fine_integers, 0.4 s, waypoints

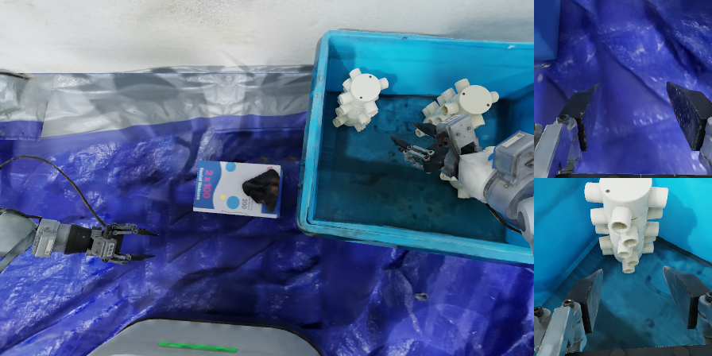R 479 -425 209, 60 38 -71, 53 -85 0, 53. L 217 178 94, -13 -73 -67, -98 17 0, 53. Camera 305 -199 791, 13 11 -99, 2 -99 -11
47945,-42521,20901,-26134,-7523,-10858,5300,21681,17777,9386,15495,-18450,6894,5274

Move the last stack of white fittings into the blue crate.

48240,-42156,21347,-25997,-7533,-10980,5254,21686,17769,9366,15506,-18453,6887,5318
